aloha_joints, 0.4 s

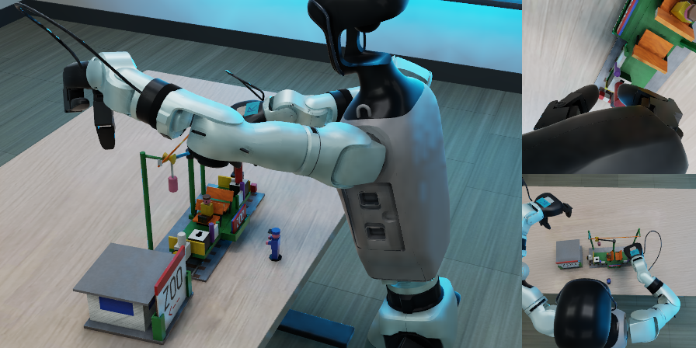R joints -35 -52 37 -19 -54 27 32, 302 -146 122, 2 -13 -99, 85 53 -5, 22, tips -11 67 126, -10 96 123, -47 42 56. L joints -117 63 -90 47 -12 -35 -32, 382 177 323, -1 1 -100, 64 -76 -1, 77, tips 17 34 126, 18 123 132, 46 40 54. Camera -291 1056 861, 37 -79 -50, -91 -42 0
[-2.042, 1.107, -1.568, 0.816, -0.211, -0.617, -0.553, 0.82, 0.017, 0.034, 0.126, 0.018, 0.123, 0.132, 0.046, 0.040, 0.054, -0.618, -0.916, 0.647, -0.336, -0.941, 0.477, 0.555, 0.23, -0.011, 0.067, 0.126, -0.010, 0.096, 0.123, -0.047, 0.042, 0.056]

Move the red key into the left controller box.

[-2.042, 1.107, -1.568, 0.816, -0.211, -0.617, -0.553, 0.87, 0.017, 0.035, 0.126, 0.018, 0.123, 0.132, 0.046, 0.040, 0.054, -0.695, -0.874, 0.659, -0.304, -1.024, 0.574, 0.634, 0.30, -0.011, 0.067, 0.125, -0.010, 0.096, 0.123, -0.047, 0.042, 0.056]
